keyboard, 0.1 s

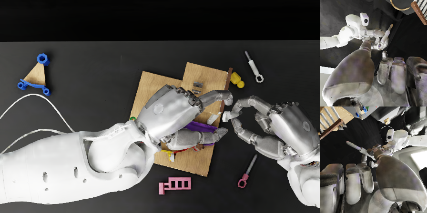R 151 714 129, -85 45 29, -17 30 -94, 10, tips -44 -85 192, -42 -102 192, -26 -77 96, -8 -80 90, 10 -86 79. L 121 681 120, 87 49 5, 14 -34 93, 44, tips -51 69 196, -49 122 196, -25 79 99, -6 81 93, 14 87 84. Camera 1030, 0 98 20, 100 0 0

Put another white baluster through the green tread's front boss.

R> x10 L> d2 f1 z3
